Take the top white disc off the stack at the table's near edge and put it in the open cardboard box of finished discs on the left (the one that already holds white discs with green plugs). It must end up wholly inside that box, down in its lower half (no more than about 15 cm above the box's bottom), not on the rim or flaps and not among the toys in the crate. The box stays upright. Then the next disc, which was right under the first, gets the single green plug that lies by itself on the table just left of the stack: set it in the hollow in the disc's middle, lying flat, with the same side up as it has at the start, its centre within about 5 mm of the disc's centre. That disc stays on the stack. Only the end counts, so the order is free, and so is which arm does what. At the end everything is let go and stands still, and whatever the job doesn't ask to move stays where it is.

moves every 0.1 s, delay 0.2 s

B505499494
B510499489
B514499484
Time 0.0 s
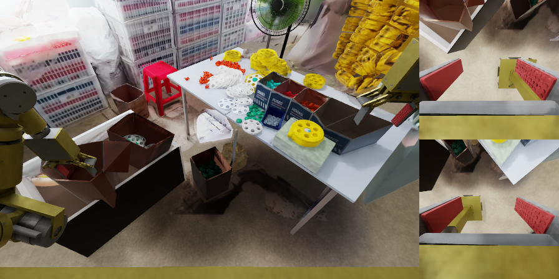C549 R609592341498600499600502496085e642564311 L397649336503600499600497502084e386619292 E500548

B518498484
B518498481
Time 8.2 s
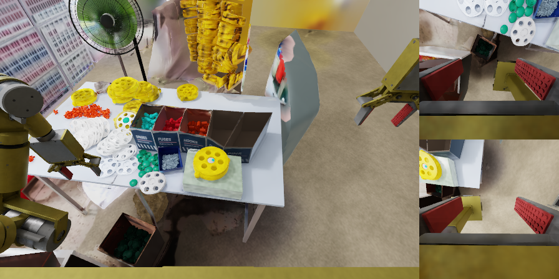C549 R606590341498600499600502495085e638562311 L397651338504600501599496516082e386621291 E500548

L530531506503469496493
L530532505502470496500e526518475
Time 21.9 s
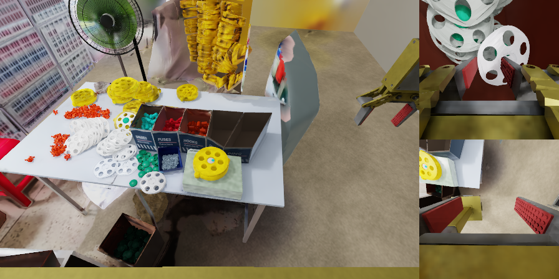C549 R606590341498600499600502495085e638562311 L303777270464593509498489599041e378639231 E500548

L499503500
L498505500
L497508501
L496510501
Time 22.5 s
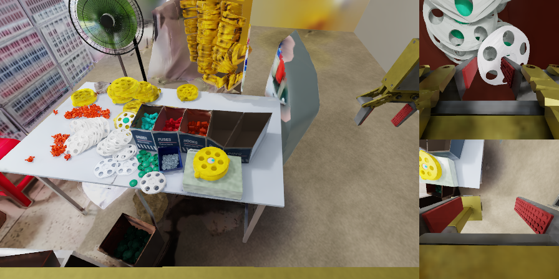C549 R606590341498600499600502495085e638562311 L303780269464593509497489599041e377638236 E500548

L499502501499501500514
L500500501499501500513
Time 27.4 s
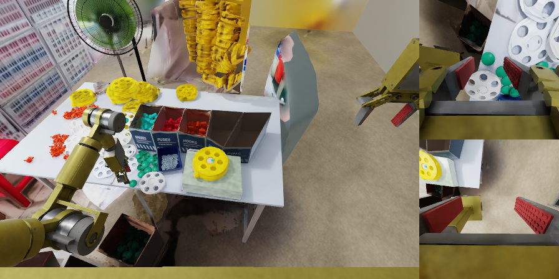C549 R606590341498600499600502495085e639562311 L412695364500600500480500598051e408622290 E500548

L500507499e487502500
L497502499
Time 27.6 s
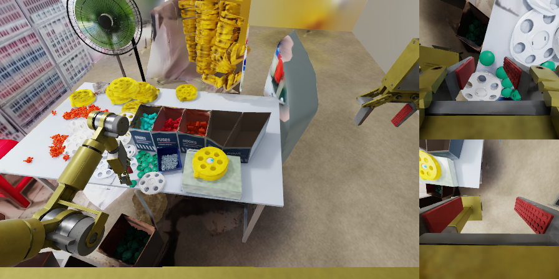C549 R606590341498600499600502495085e639562311 L413698364500600500480500598051e407622290 E500548

hold
hold
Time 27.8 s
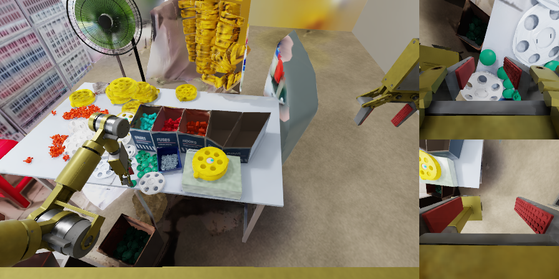C549 R606590341498600499600502495085e638562311 L413700364501600500480500598051e405623290 E500548

L500504499
L500507499
L499512498500501499500
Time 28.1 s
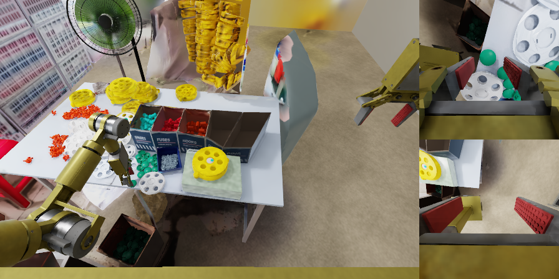C549 R606590341498600499600502495085e638562311 L413700364501600500480500598051e405623290 E500548

L499515498e488502499
L498513498e487501500
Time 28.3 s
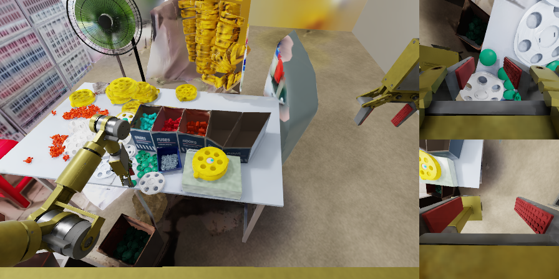C549 R606590341498600499600502495085e639562311 L413702364501600500481500598051e404623289 E500548

L497509498
L499505499
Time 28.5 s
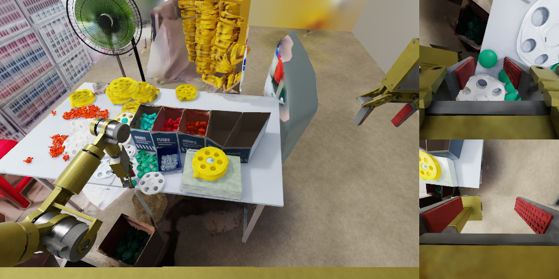C549 R606590341498600499600502495085e638562311 L413705363501600500481500598051e402624289 E500548

hold
hold
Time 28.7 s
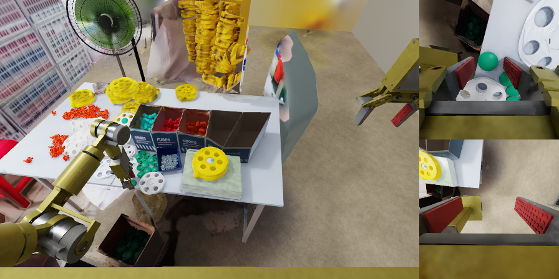C549 R606590341498600499600502495085e638562311 L413706363501600500481500598051e401624289 E500548

hold
hold
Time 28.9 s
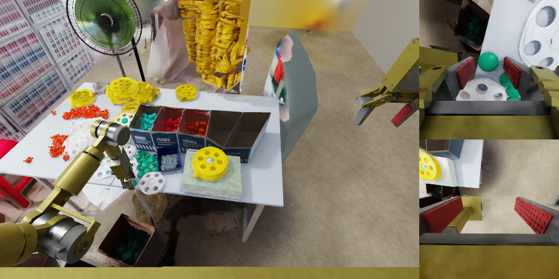C549 R606590341498600499600502495085e638562311 L413706363501600500481500598051e401624289 E500548

L500500500499500500473
L500499500499500500473
L500499501500500500481
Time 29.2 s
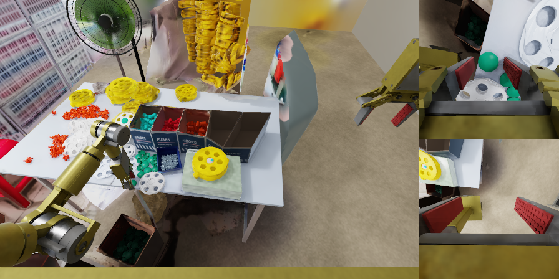C549 R606590341498600499600502495085e638562311 L413707363501600500481500598048e401624289 E500548

L500500500500500500494
L500500499500500500494
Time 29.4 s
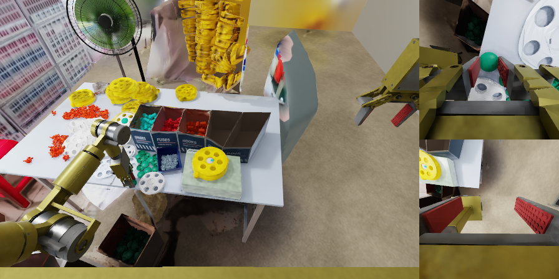C549 R606590341498600499600502495085e638562311 L413706363501600500481500598031e401623289 E500548

L500500500500500500494
L500494500500500500504
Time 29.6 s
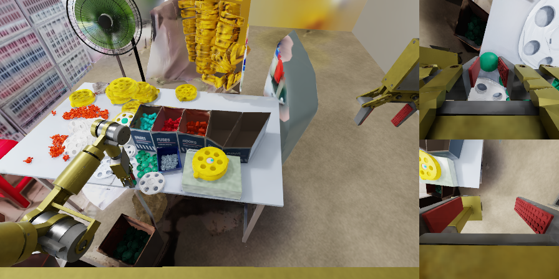C549 R606590341498600499600502495085e638562311 L413706363501600500481500598031e401624289 E500548

L500488500
L501478501
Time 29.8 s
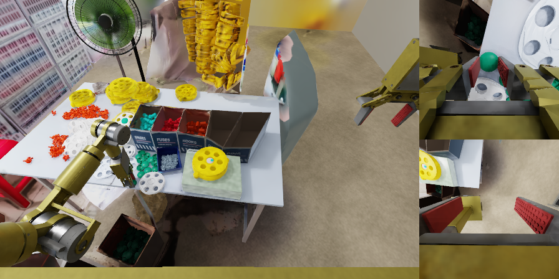C549 R606590341498600499600502495085e638562311 L413706363501600500481500598031e401624289 E500548

L502469501
L514474502e500495507
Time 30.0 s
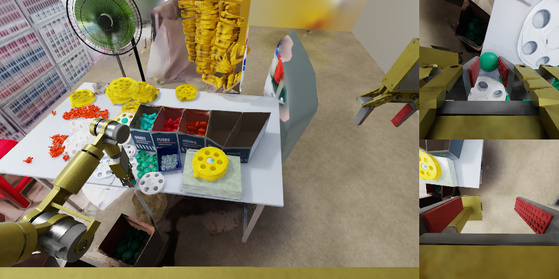C549 R606590341498600499600502495085e638562311 L412703363501600500481501598031e401623289 E500548

L525482502e503494507
L535491501
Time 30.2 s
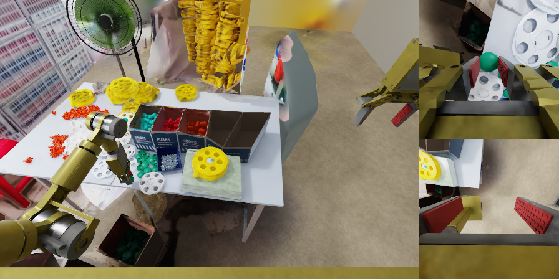C549 R606590341498600499600502495085e638562311 L413697363501600500481501598031e401622290 E500548

L544497501
L538501500
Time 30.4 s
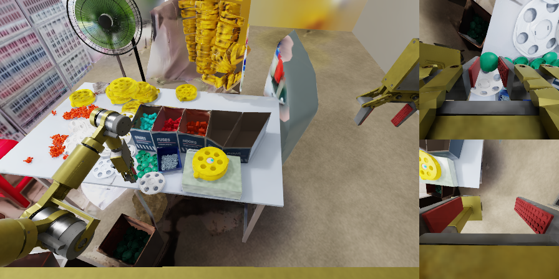C549 R606590341498600499600502495085e638562311 L420694363501600500481501598031e403621292 E500548

L529503500e506495505
L516507500e495497505
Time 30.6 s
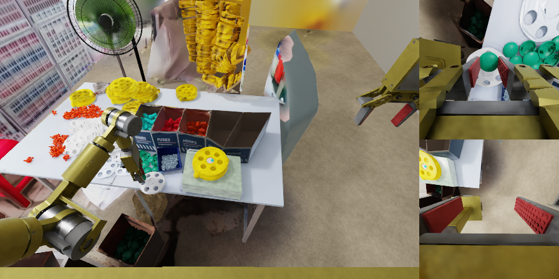C549 R606590341498600499600502495085e639562311 L429694363502600499481501598031e407620293 E500548

L504510500
L500506500
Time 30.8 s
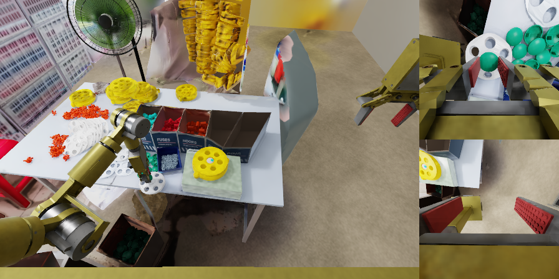C549 R606590341498600499600502495085e639562311 L434695363501600500481501598031e408620293 E500548

hold
hold
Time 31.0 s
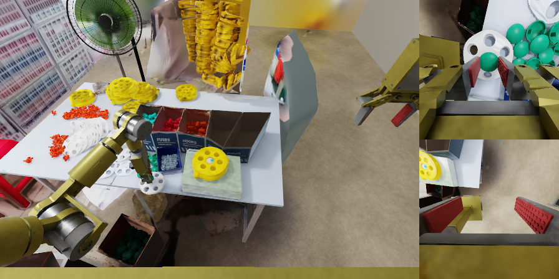C549 R606590341498600499600502495085e638562311 L435696363501600500481500598031e407619294 E500548

hold
L501504500
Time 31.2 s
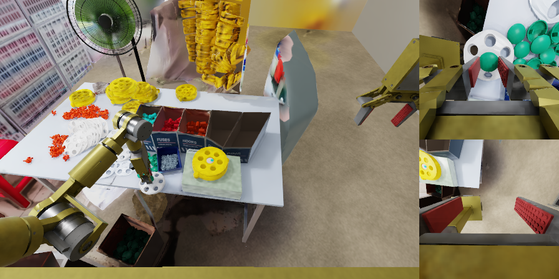C549 R606590341498600499600502495085e638562311 L435697363501600500481500598031e407619294 E500548

L501508500
L501508499
L501507499e491498503
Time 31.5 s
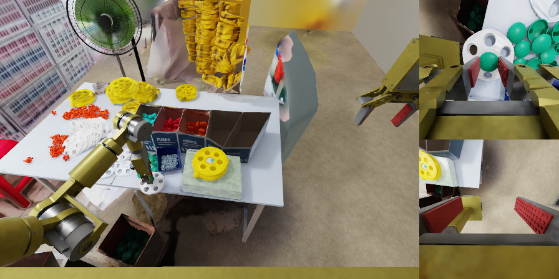C549 R606590341498600499600502495085e638562311 L435698363501600500481500598031e407620294 E500548

L501504500e489497505
L498502501
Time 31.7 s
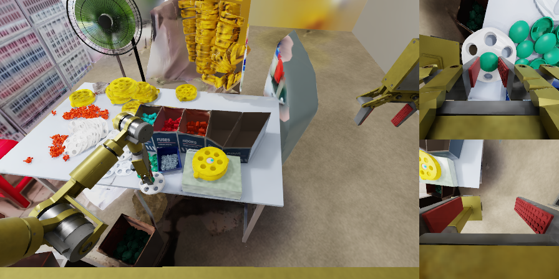C549 R606590341498600499600502495085e638562311 L435700363502600500481501598031e407620294 E500548

hold
L500501500
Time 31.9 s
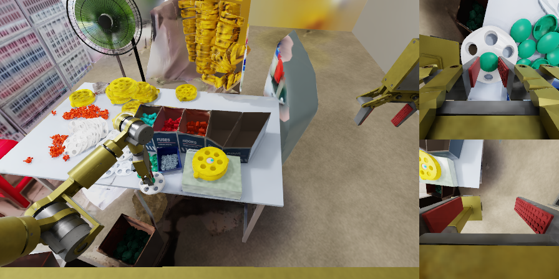C549 R606590341498600499600502495085e638562311 L435700363501600500481500598031e405619294 E500548

hold
Le494498502
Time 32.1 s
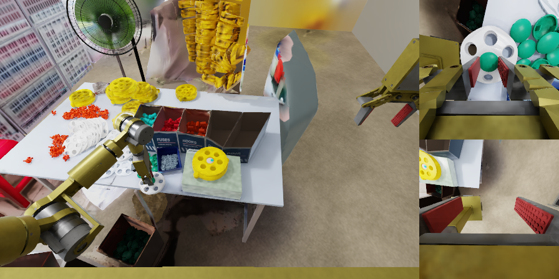C549 R606590341498600499600502495085e638562311 L435701363501600500481500598031e405619294 E500548

Le494498503
hold
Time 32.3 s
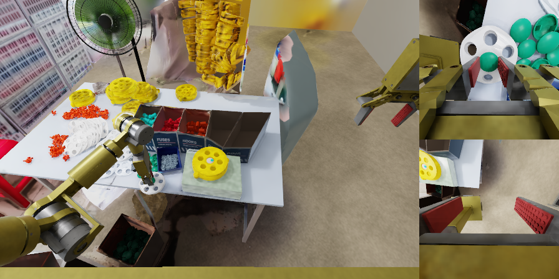C549 R606590341498600499600502495085e638562311 L435701363501600500481501598031e404619294 E500548

hold
hold
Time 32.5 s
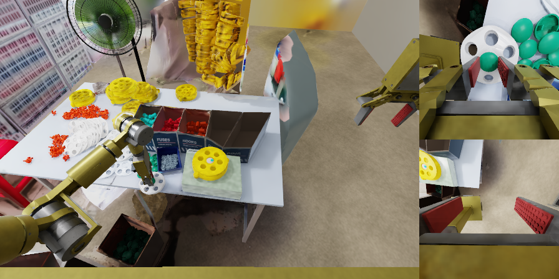C549 R606590341498600499600502495085e638562311 L435701363501600499481501598031e403619295 E500548

L500499500500500500517
L500500499500500500517
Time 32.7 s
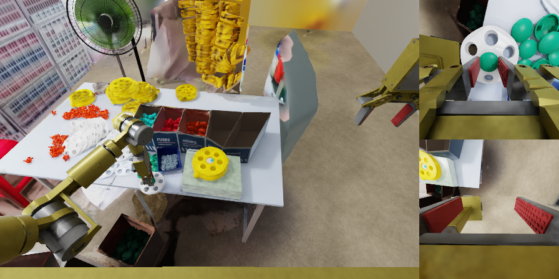C549 R606590341498600499600502495085e638562311 L435701363501600499481501598031e403619295 E500548

L500500500500500500514
L500499500500500500505
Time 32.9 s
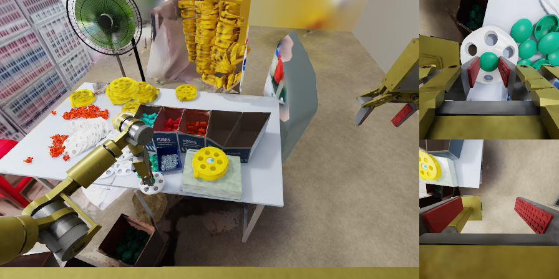C549 R606590341498600499600502495085e638562311 L435701363501600500481501598038e403619295 E500548

hold
hold
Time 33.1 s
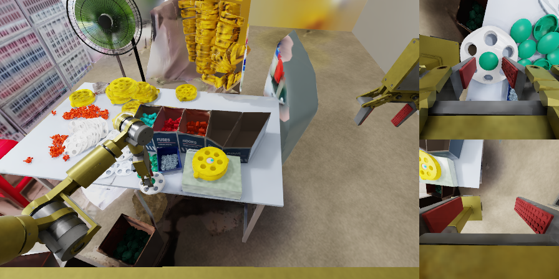C549 R606590341498600499600502495085e638562311 L435701363501600500481500598046e403619295 E500548

hold
L500494500
L500489500
L499480497500500500507
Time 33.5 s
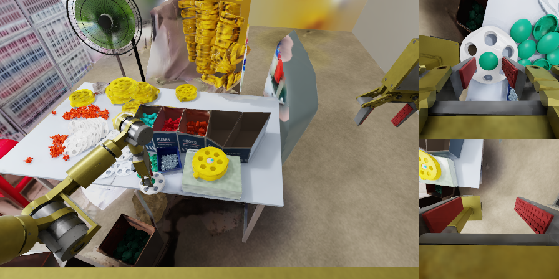C549 R606590341498600499600502495085e638562311 L435700363501600500481500598046e403619295 E500548

L499473492500500500507
L500479493500500500510
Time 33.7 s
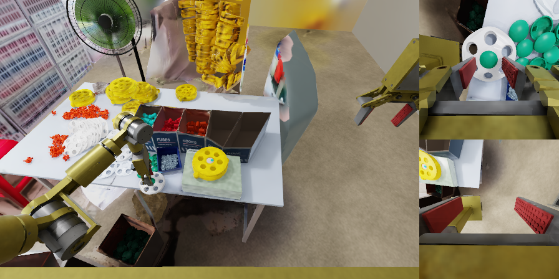C549 R606590341498600499600502495085e639562311 L435697363501600500481500598046e403619295 E500548

L500487494500500500507e490499501
L499493496500500500505e490499501
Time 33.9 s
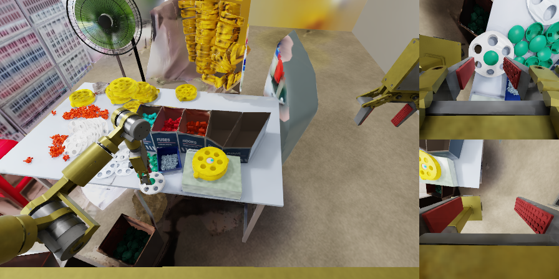C549 R606590341498600499600502495085e639562311 L435692361501600500481500598051e402619295 E500548

L498498499
hold
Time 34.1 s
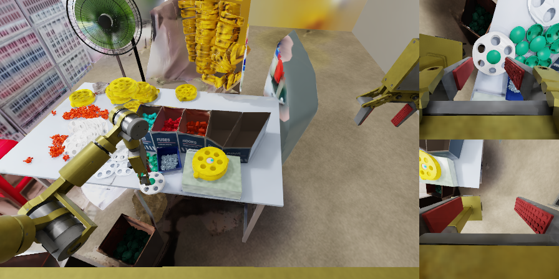C549 R606590341498600499600502495085e638562311 L435690360501600500481501598055e401619295 E500548

hold
hold
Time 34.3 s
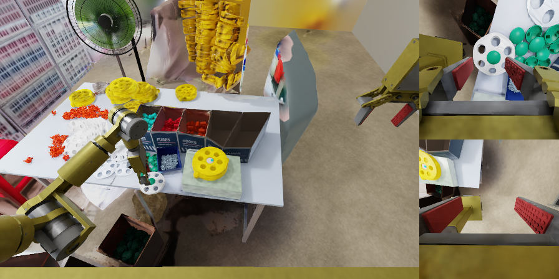C549 R606590341498600499600502495085e638562311 L435690360501600500481501598056e400619295 E500548

hold
hold
